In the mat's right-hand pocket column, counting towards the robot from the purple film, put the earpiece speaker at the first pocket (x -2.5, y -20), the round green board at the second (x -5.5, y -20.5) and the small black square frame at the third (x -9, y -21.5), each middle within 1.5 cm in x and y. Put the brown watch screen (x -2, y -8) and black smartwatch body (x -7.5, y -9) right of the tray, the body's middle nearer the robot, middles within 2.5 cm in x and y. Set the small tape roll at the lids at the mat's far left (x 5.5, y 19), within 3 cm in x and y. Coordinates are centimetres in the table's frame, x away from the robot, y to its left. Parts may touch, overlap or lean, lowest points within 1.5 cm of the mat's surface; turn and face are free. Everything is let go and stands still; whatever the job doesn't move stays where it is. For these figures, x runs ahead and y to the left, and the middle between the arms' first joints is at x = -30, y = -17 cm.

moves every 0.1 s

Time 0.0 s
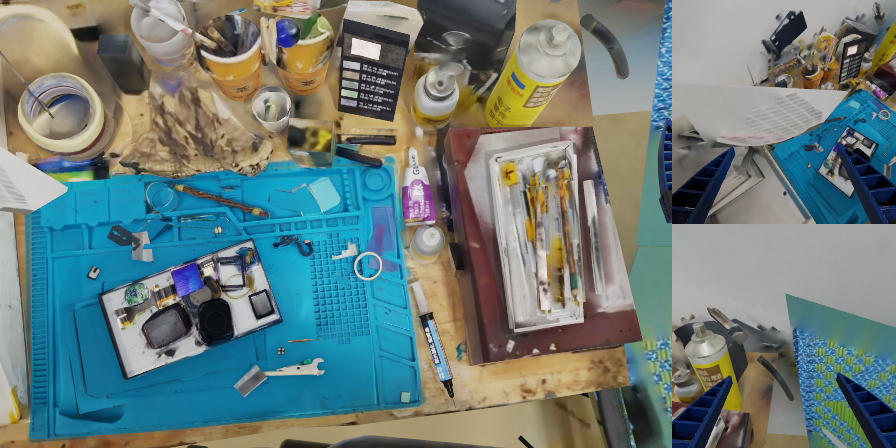C579 R592696310485524596599498516102e577691182 L406673280539559570587502451102e396667179

L508506500499502500460
L515512500499504501460
L532525501498508501460e503493490
L546535502497511501478e501490489
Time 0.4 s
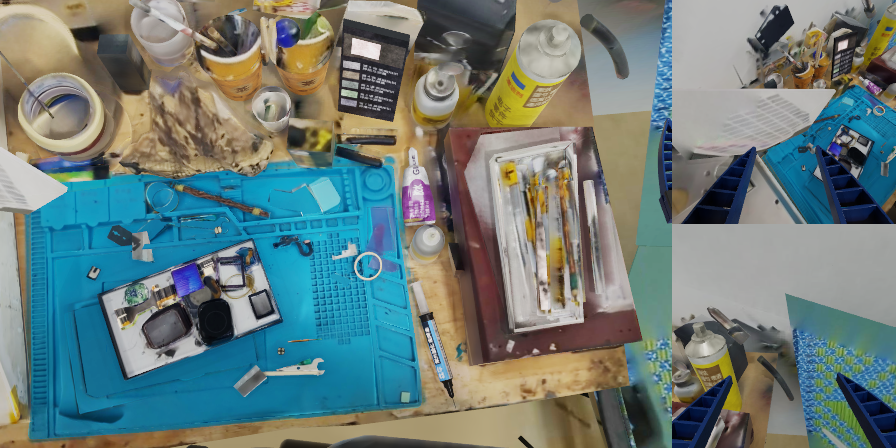C579 R592696310485524596599498516102e577691182 L414680280543561567583502444055e397667178

L555544498494514502490
L557544499495515502500
L558543501496515502500
L559543501496515502500e492505517
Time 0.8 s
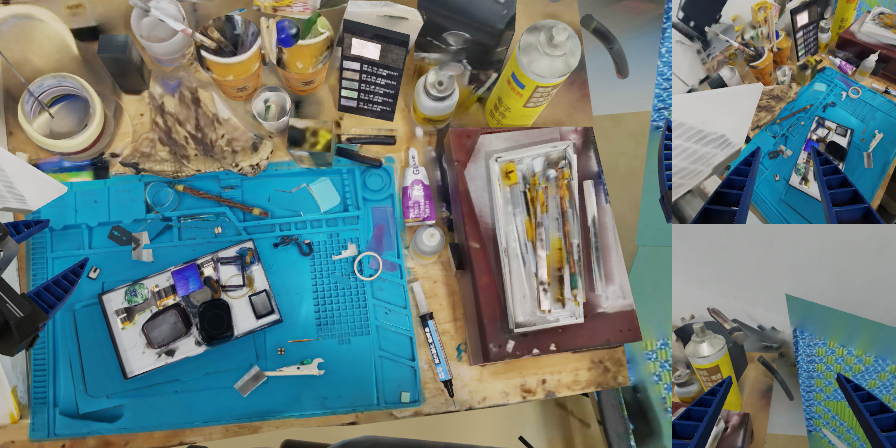C579 R592696310485524596599498516102e577691182 L436698280552567553570501429049e397669180

L560542501496515502500e491507522
L559543499496515503500
L560541500497515503500
L561540501497515503500
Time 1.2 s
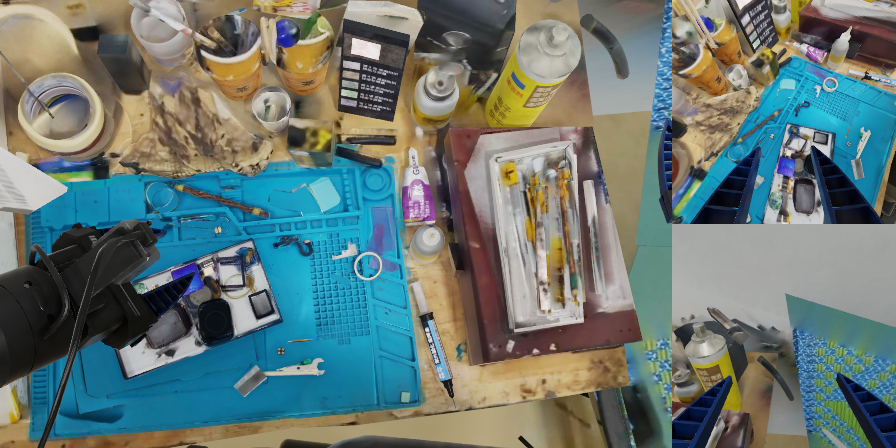C579 R592696310485524596599498516102e577691182 L459716279557573538555501416049e396675192

L560540502497514503500
L561539502497513504500
L561539502497513504500
L562538502497513504500
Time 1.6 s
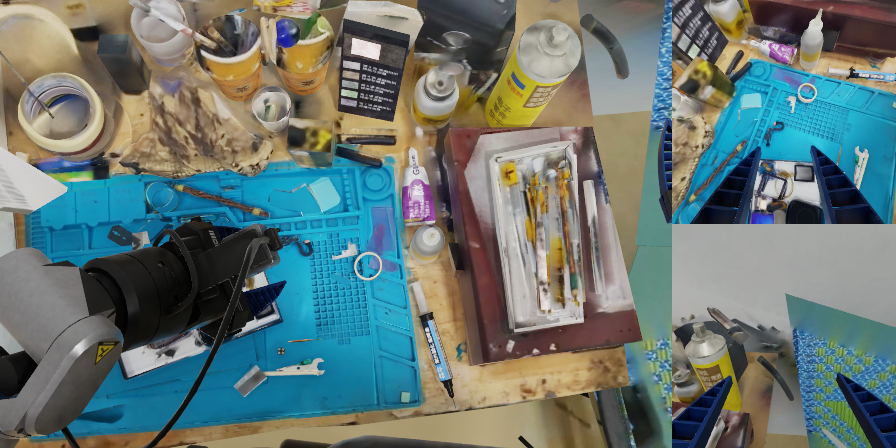C579 R592696310485524596599498516102e577691182 L482733279558578525539500408049e405687209

L559538502497513505500
L557536502498512505500e532516543
L541525502499509503500e522508533
L527516501499506502500
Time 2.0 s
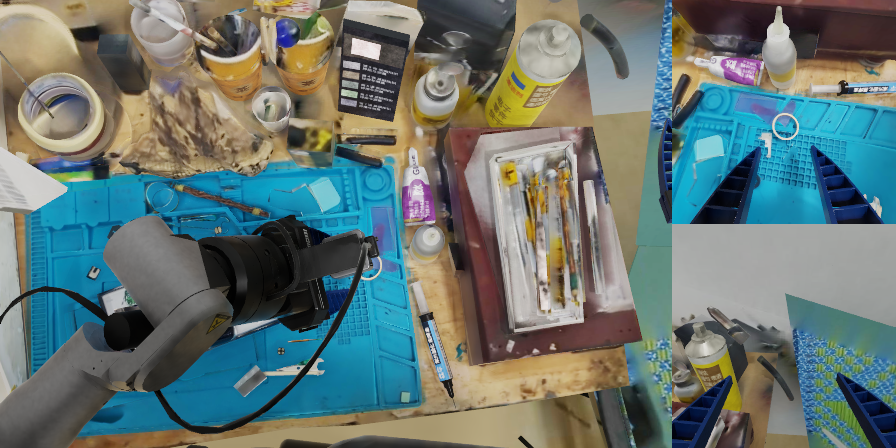C579 R592696310485524596599498516102e577691182 L501746279556582515526500403049e416693222

L513507502
L505502500
hold
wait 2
L503506501
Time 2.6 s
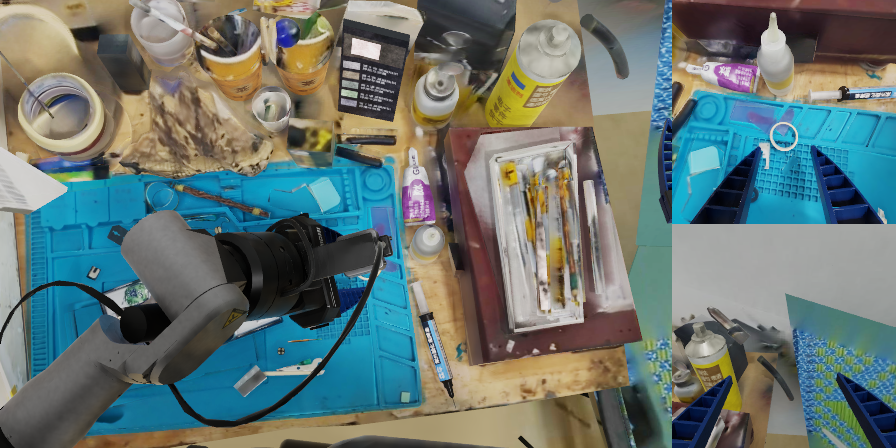C579 R592696310485524596599498516102e577691182 L503747280556582514525500403049e419694224

L507511503
L510513504
L511514505
L510513504
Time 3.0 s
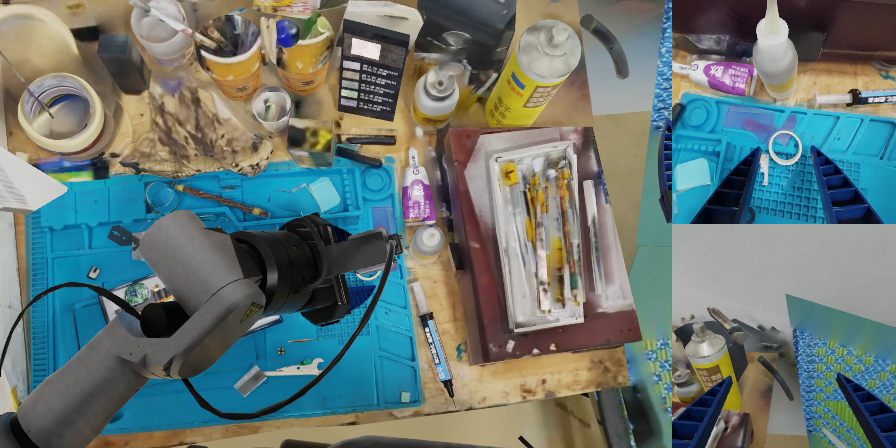C579 R592696310485524596599498516102e577691182 L507753281555582514525499403049e422695225

L509510503
L505505501501500500495
L503502500501500500495
L502500500500500500493
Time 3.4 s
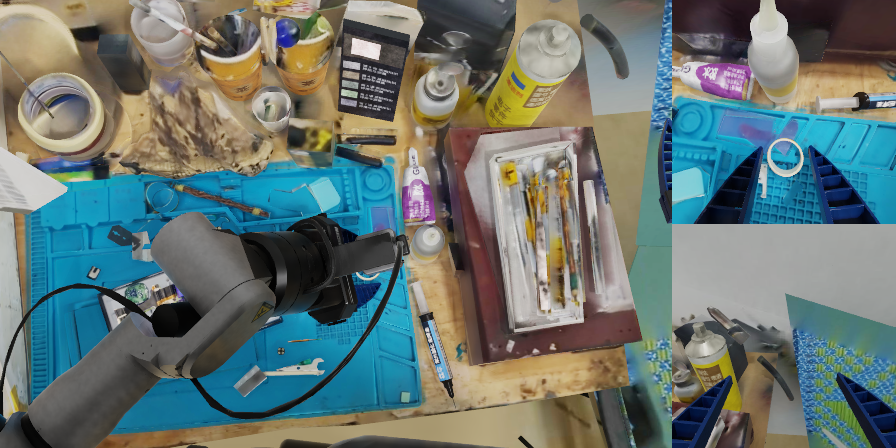C579 R592696310485524596599498516102e577691182 L508755281555582514525500403044e424695225

L501499500500500499493
L501499500500500500493
L500500501500500500493
L500499501500500500493
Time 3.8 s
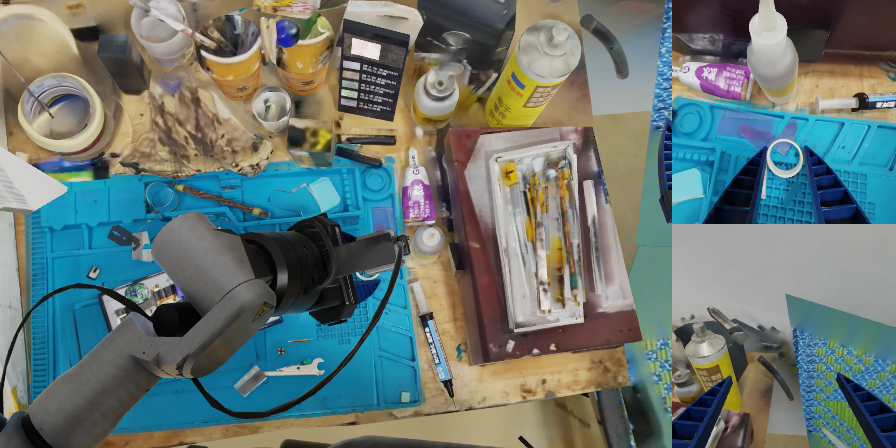C579 R592696310485524596599498516102e577691182 L508755281555582514524500403034e424696225

L501499500500500500493
L501499501500500500493
L501499501500500500493
L501499500500500499495
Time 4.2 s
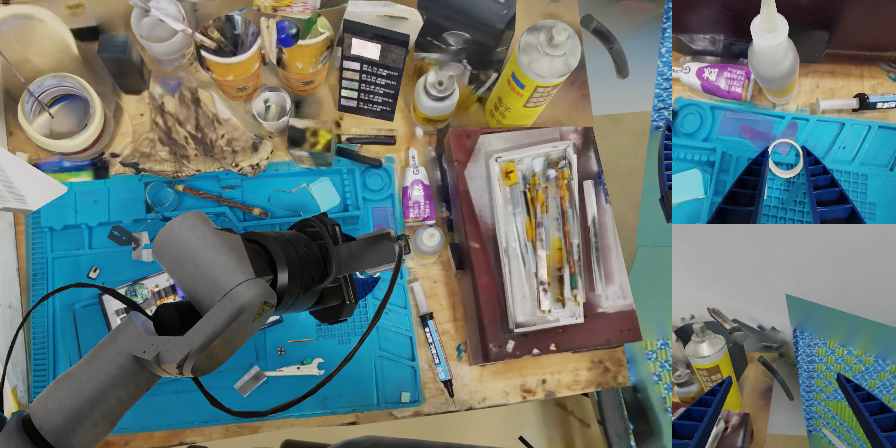C579 R592696310485524596599498516102e577691182 L508755281555582514524500403031e424695225

L501499500500500499495
L500500500500500500506
hold
hold
L500491501
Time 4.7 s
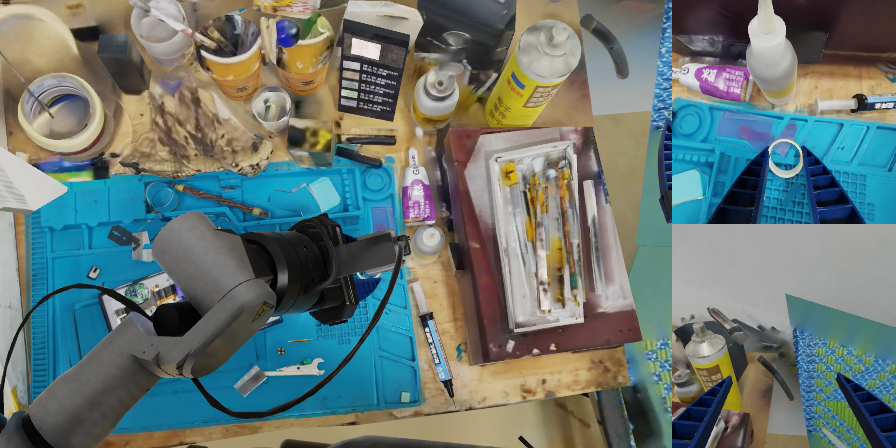C579 R592696310485524596599498516102e577691182 L509755281555582513524500403031e424695225

L500483501
L500475502
L500473502
L500483502
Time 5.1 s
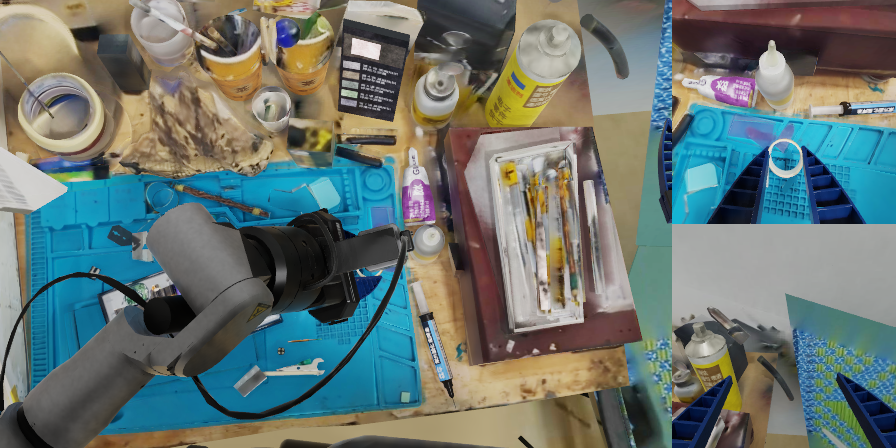C579 R592696310485524596599498516102e577691182 L509746281555582513524500403031e423695227

L500493502
hold
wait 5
L492500502500497500500
L485500504500493500500
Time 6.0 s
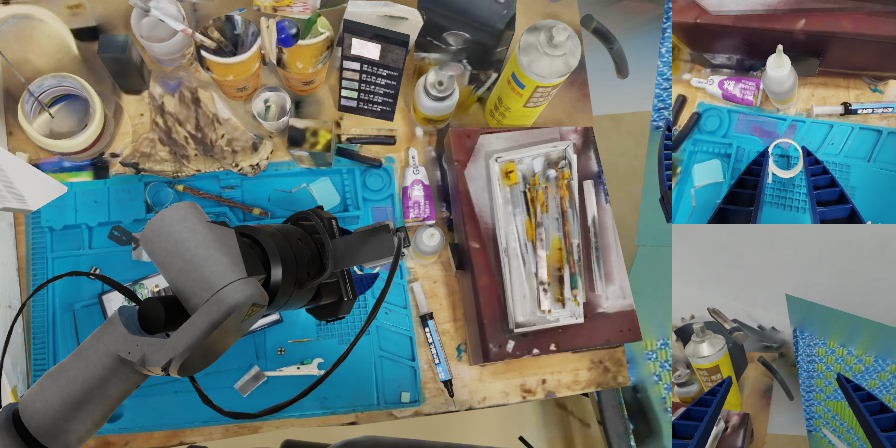C579 R592696310485524596599498516102e577691182 L507745282555582515527500404031e421694225

L466501508501484500500
L451500511501477500500
L439501512500473500500e477492464
L437500513500472500500e482492465
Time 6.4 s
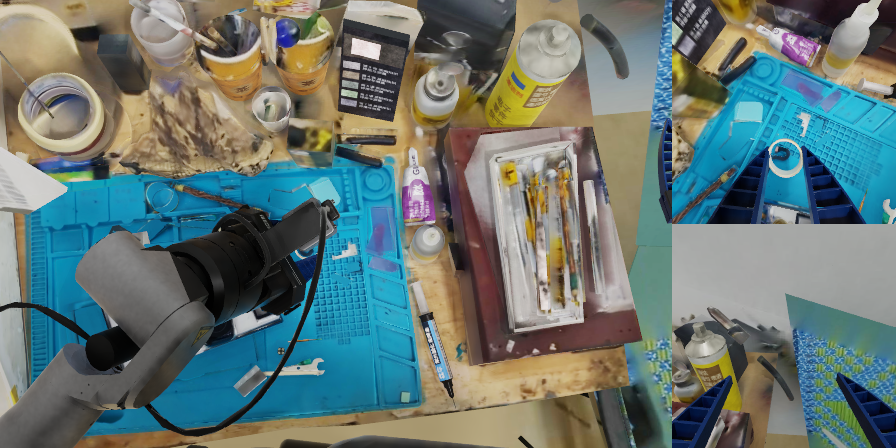C579 R592696310485524596599498516102e577691182 L487745287547582533557500418031e415693213

L435501513500472501500
L436500513500472500500
L435500514500472500500
L436500514500471500500
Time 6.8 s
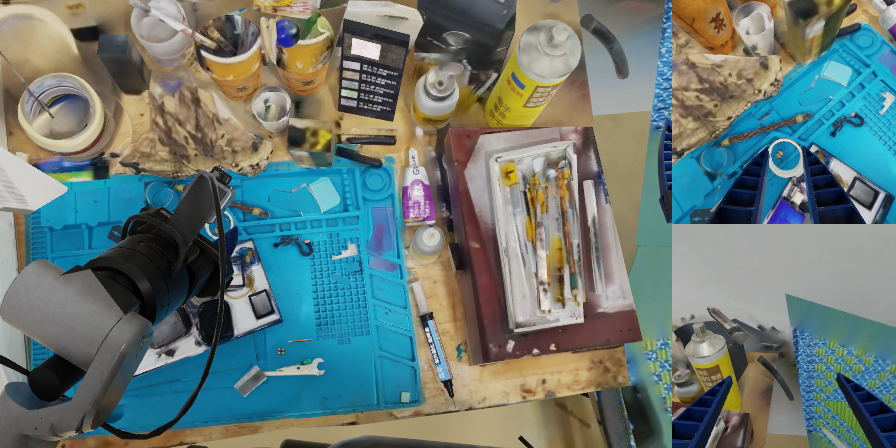C579 R592696310485524596599498516102e577691182 L461745294530582548585500448031e412691202

L436499513500471500500
L436499513500471500500
L435500513500472500500
L436501512500472500500
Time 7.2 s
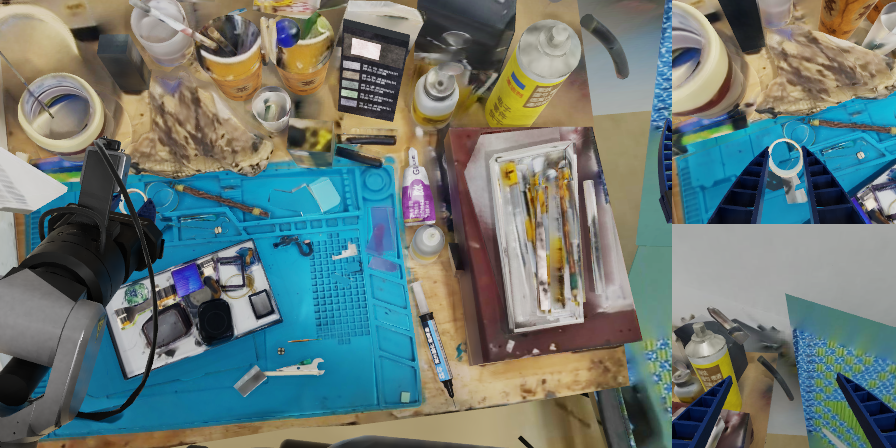C579 R592696310485524596599498516102e577691182 L435745301508582556599500486031e415692198

L448505510500477500500e512506504
L462507509500483500500
L481517505500491500500
L493524502500497500500
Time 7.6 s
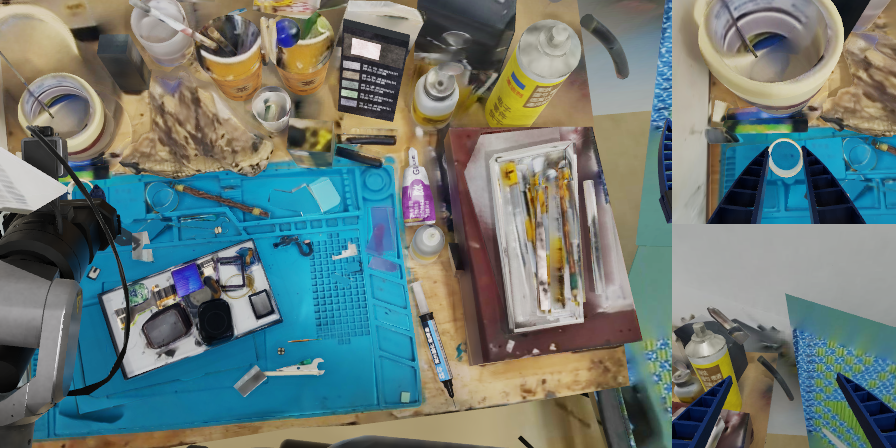C579 R592696310485524596599498516102e577691182 L421749304496582557600500507031e418693200

L501523499
L502516499
L502508500500500500514e495498500
L501503500500500500509e493497500
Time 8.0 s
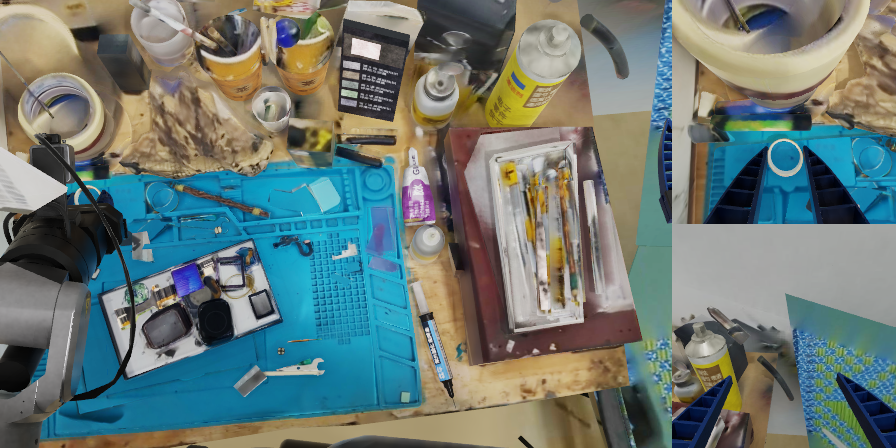C579 R592696310485524596599498516102e577691182 L421754304496582557600499508037e419694199

L500500500500501501505
hold
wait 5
L501491500500500500495
L501482500500500500495
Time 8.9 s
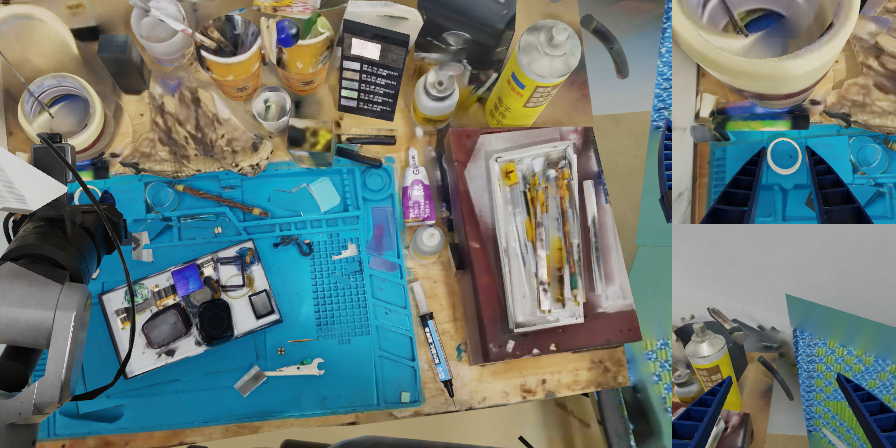C579 R592696310485524596599498516102e577691182 L422752304496582556600500507037e417693200

L501478486494501499493
L501478472488502499494
L502488456481505499500
L503499444475506498500e466481506
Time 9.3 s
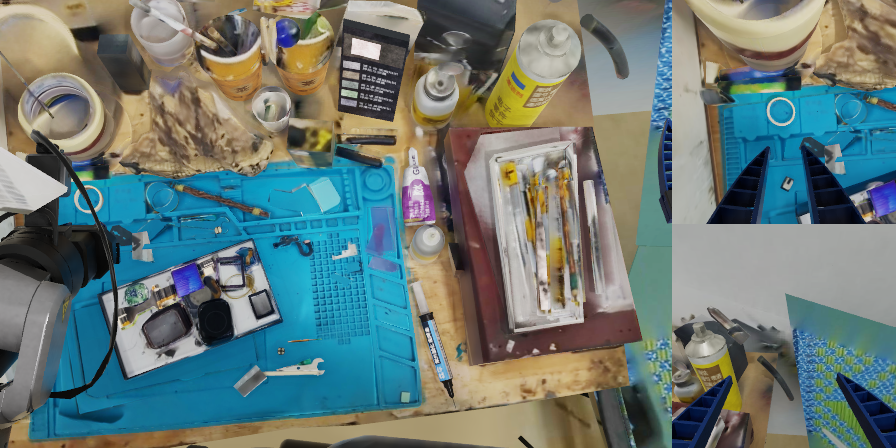C579 R592696310485524596599498516102e577691182 L423747289500593537600499502031e410689201

L501502455480504499500e457473509
L500501471487504501500
L501501485494503501500
L500500495e492493502
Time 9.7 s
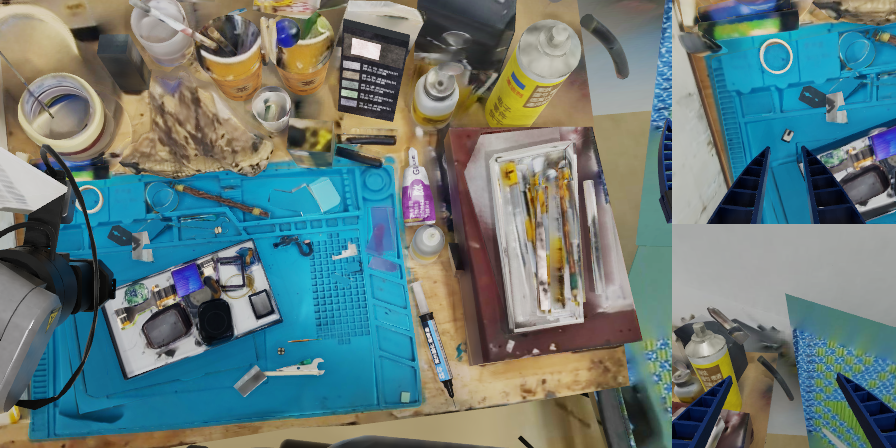C579 R592696310485524596599498516102e577691182 L423747279500598522600500498031e399682204

Le496497501
hold
hold
hold
L502506502
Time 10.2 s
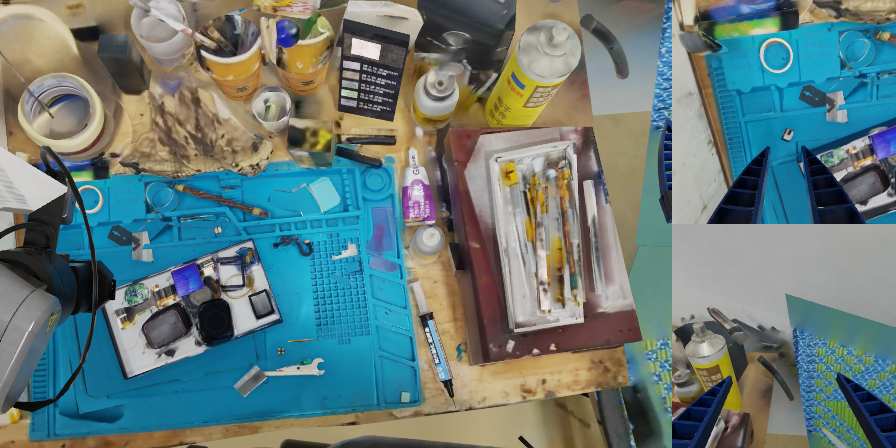C579 R592696310485524596599498516102e577691182 L423747279500598522600500498030e398681204

L503513503
L502517504e493494508
L501517504e489491511
L499515502
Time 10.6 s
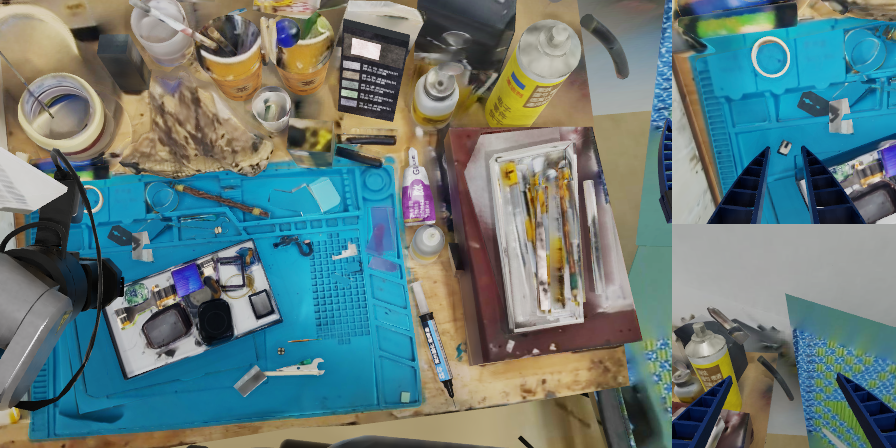C579 R592696310485524596599498516102e577691182 L423753280500598522600500498030e396679207

L500513502
L500508502e493493508
L500505502e489490509
L498502501
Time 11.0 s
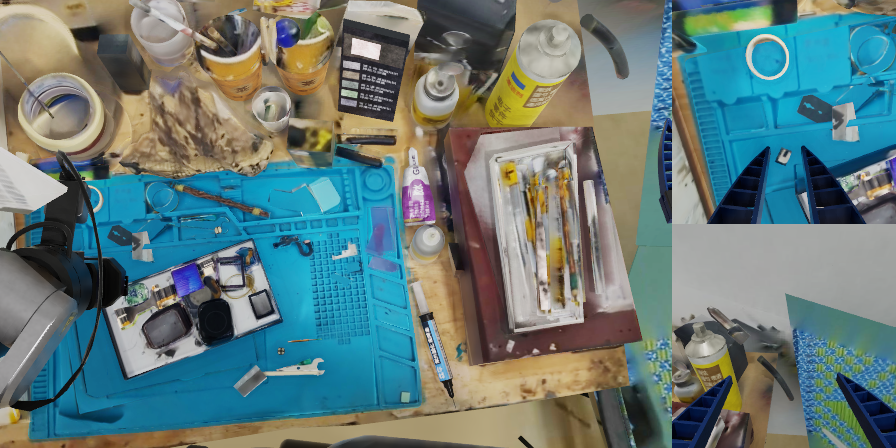C579 R592696310485524596599498516102e577691182 L424756281501597522600500498030e394677209

hold
hold
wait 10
L499501499499499500494
L499501499499499500494
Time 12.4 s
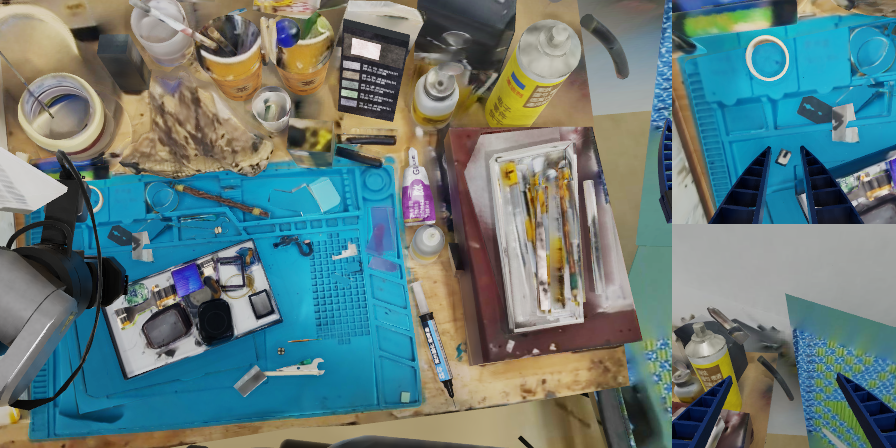C579 R592696310485524596599498516102e577691182 L424756281501598522600500498027e394677209

L499501499499500500488
L499501499499500500488e495495504
L499501499500500500488e495495503
L500501499500500500490
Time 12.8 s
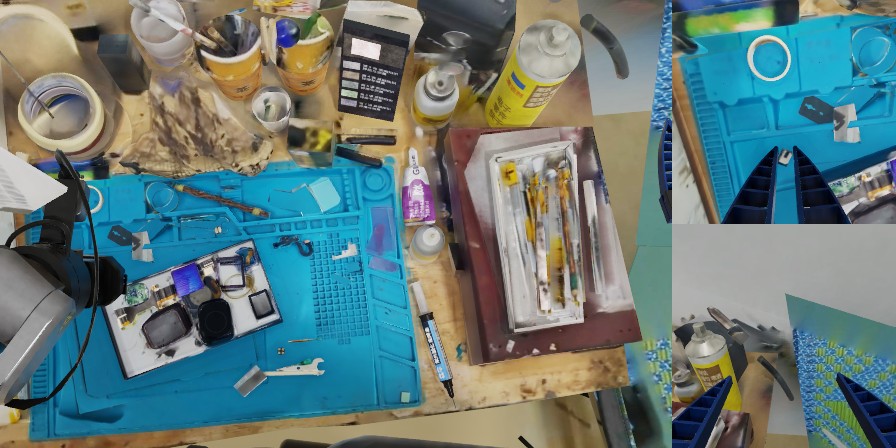C579 R592696310485524596599498516102e577691182 L423756281501598522600500498014e393676210

L500501499500500500492
L500501499499500500492
L500501499499500500495
L500501499500500500495
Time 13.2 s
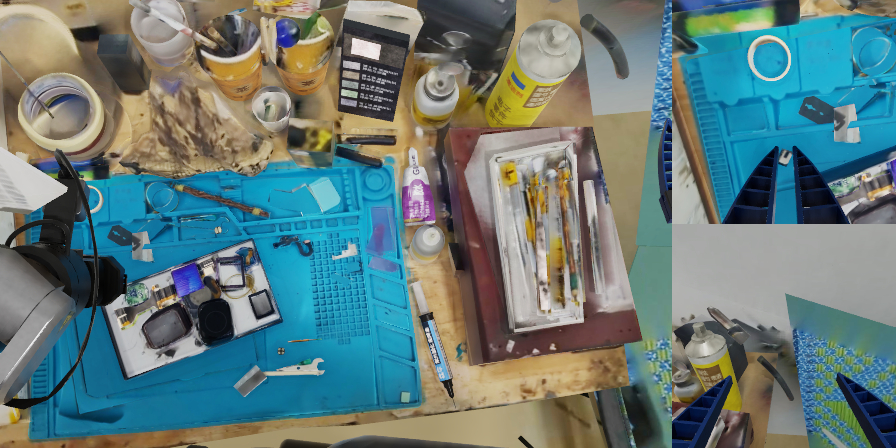C579 R592696310485524596599498516102e577691182 L423756281501598522600500499014e393676210

L500501499500500500504
hold
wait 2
L500497499
L500492499
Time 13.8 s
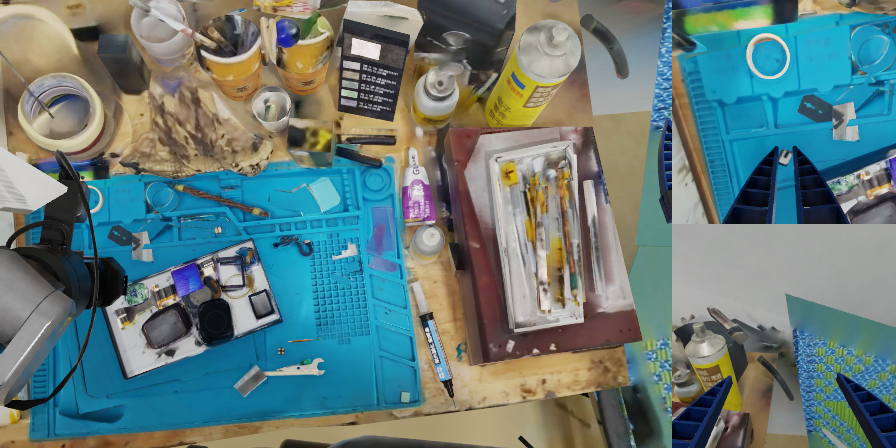C579 R592696310485524596599498516102e577691182 L424756281501598521600499498014e392675210

L499481500
L498472502e483478510
L498475502e481474512
L499482502
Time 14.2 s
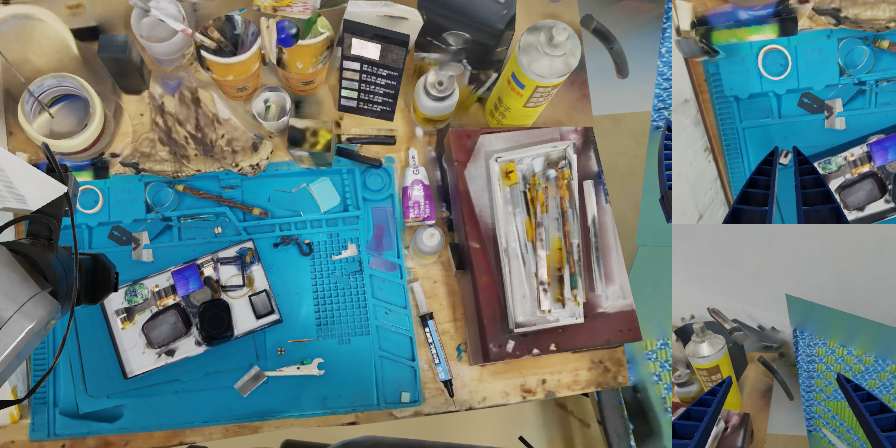C579 R592696310485524596599498516102e577691182 L423747280501598521600499499014e387668213

L501491501
L499496502e497495504
L499498502e497496503
hold
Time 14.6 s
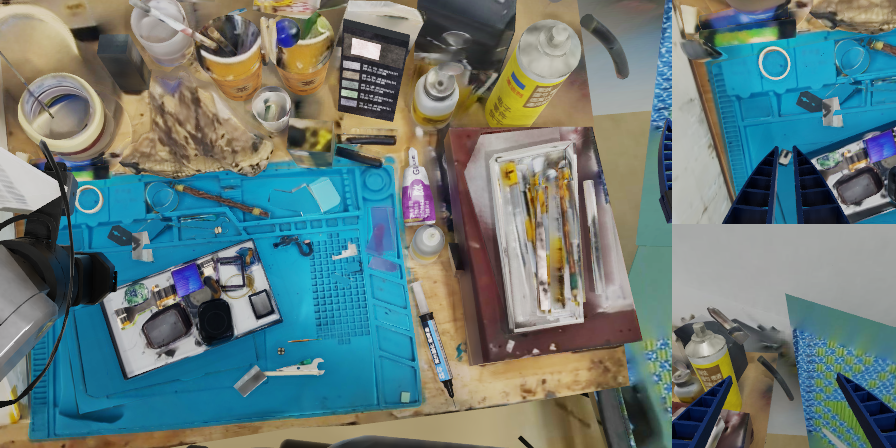C579 R592696310485524596599498516102e577691182 L423746281501598521600500499014e386666214

hold
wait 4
L508500500500505500500
L516500500500509500500
L536500499500520500500
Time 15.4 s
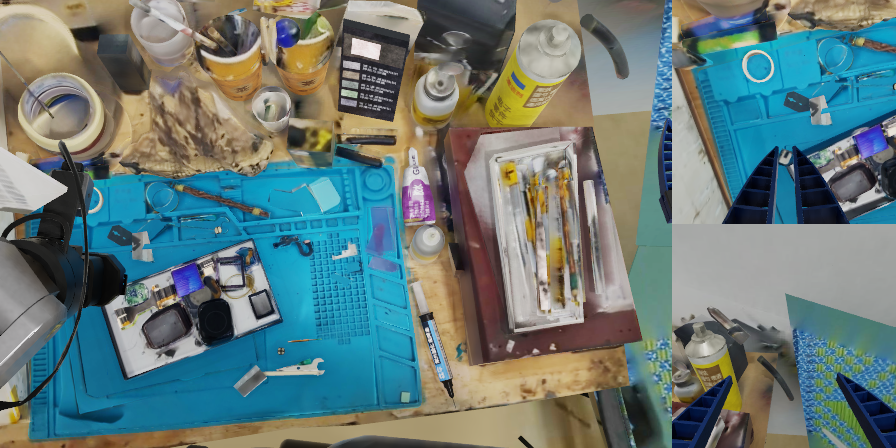C579 R592696310485524596599498516102e577691182 L428745281503598521599500488013e387667217

L553500499500528500500e504502531
L564499499500533500500e508505539
L565498499501536500500
L568499499500536499500
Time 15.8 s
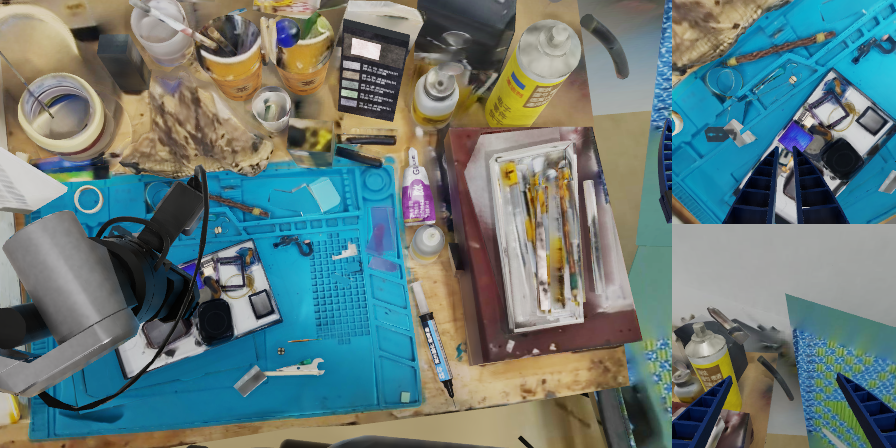C579 R592696310485524596599498516102e577691182 L453745279512598518583500444013e392670230

L568499499500536500500
L568499499500536500500e532509550
L568499499500535500500e536504551
L567499500501536500500
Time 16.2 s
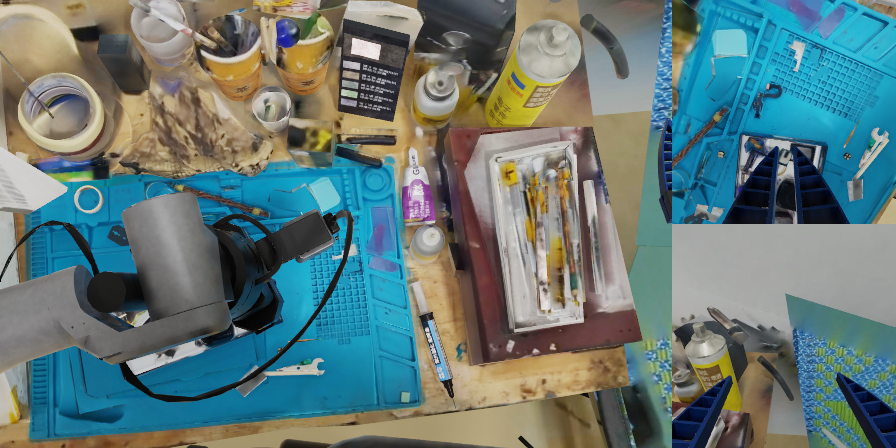C579 R592696310485524596599498516102e577691182 L480745277519598509544500410013e407675248

L568498499501536500500
L566499499500535500500
L566499499500535500500e555489541
L553503499500527500500e546485534
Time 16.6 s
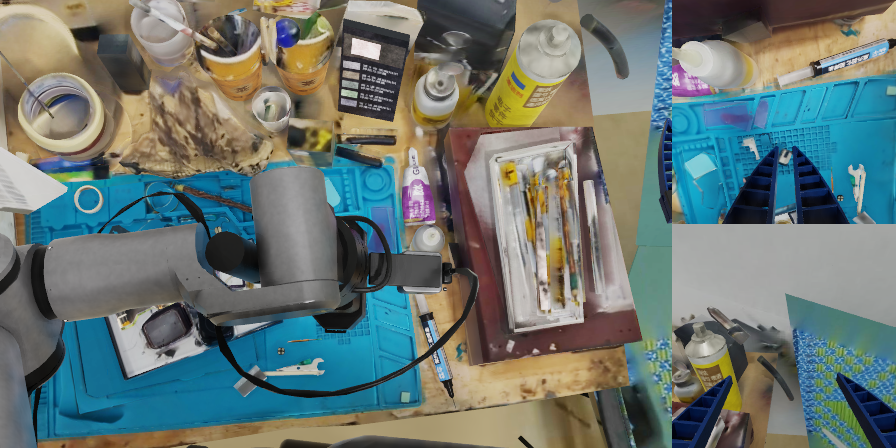C579 R592696310485524596599498516102e577691182 L507745275522598498495499400013e427675262

L540507501501521500500
L520519501501511500500
L508527500500503500500
L499525499e504500501
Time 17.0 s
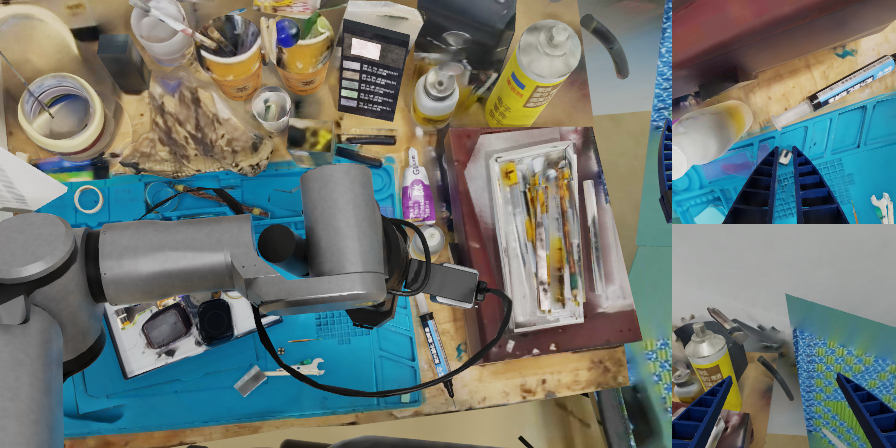C579 R592696310485524596599498516102e577691182 L514753275522598496481500402013e436674265

L500517498e503496504
L499507501501501500514
L499502500500500500507
hold
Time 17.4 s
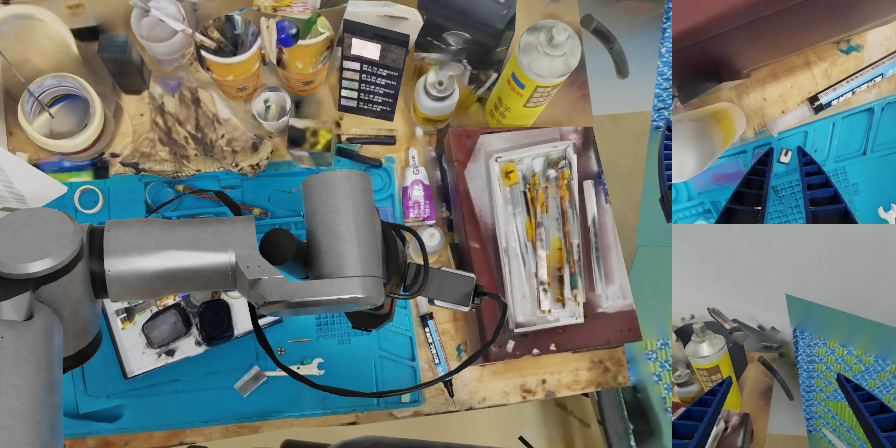C579 R592696310485524596599498516102e577691182 L514756274522598496481500402022e437674266

hold
hold
hold
L500492501
L500484501
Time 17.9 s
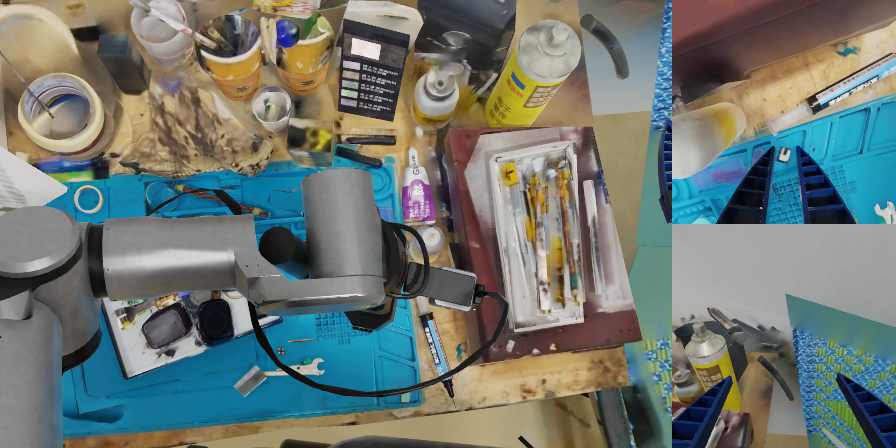C579 R592696310485524596599498516102e577691182 L514754274522598495481500402020e436673266

L492476499501498501531
L485472497501496502531
L466482494500492503520e470481505
L450494491500488504500e459481499
